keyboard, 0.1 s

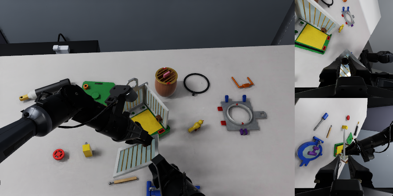R 23 537 192, -43 59 69, -43 -80 41, 25. L -9 583 297, 70 71 1, 62 -60 -51, 20. Camera 719, 0 81 59, 100 0 0

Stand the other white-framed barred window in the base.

R> a3 f3 w4 L> x20
